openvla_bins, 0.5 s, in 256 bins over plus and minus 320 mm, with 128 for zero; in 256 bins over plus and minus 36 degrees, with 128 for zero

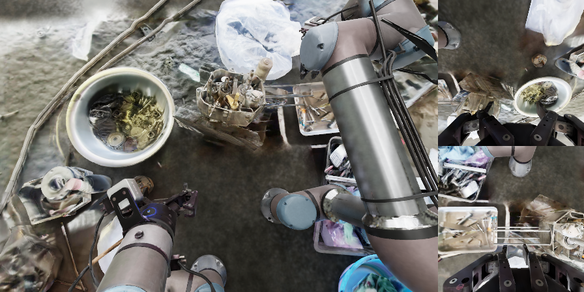R 297 -239 654, -8 25 96, -99 7 -10, 35. L -127 103 474, -9 -29 95, -99 8 -7, 87. Camera 899, 5 -18 -98

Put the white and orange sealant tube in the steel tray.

68 124 131 128 128 128 101 128 128 128 128 128 128 254
